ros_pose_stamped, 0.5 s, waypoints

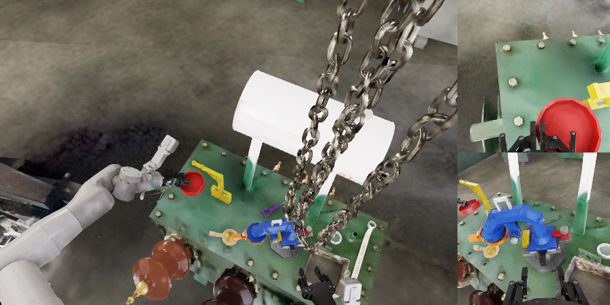R 404 -126 170, 71 58 -41, 55 -81 -19, 39. L 547 369 86, 64 -23 -73, -20 -97 13, 4. Camera 149 0 1107, 47 22 -86, 43 -90 0
right_pose: {position: {x: 0.4037, y: -0.1263, z: 0.1698}, orientation: {x: -0.817, y: -0.195, z: -0.488, w: 0.236}}
right_gripper: {position: 0.0391}
left_pose: {position: {x: 0.5475, y: 0.3687, z: 0.0864}, orientation: {x: 0.928, y: -0.072, z: 0.351, w: 0.099}}
left_gripper: {position: 0.0040}

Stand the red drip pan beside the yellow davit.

right_pose: {position: {x: 0.4033, y: -0.1255, z: 0.1697}, orientation: {x: -0.817, y: -0.194, z: -0.488, w: 0.236}}
right_gripper: {position: 0.0403}
left_pose: {position: {x: 0.6055, y: 0.3630, z: 0.0514}, orientation: {x: 0.937, y: -0.017, z: 0.346, w: 0.042}}
left_gripper: {position: 0.0000}
